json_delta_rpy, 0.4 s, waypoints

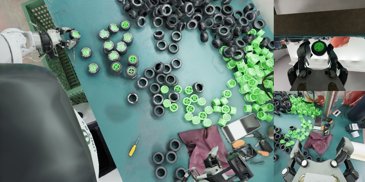R 463 -247 235, 81 11 -58, 15 -99 1, 120. L 163 479 41, 90 -8 -42, 9 100 1, 52. Camera 227 -46 1029, 8 18 -98, 91 -43 0

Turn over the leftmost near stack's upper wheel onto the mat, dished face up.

{"left": {"position": {"x": -3.1, "y": -0.7, "z": -12.3}, "rotation": {"roll": -0.1, "pitch": 0.2, "yaw": -0.3}, "grip": 0.09}}
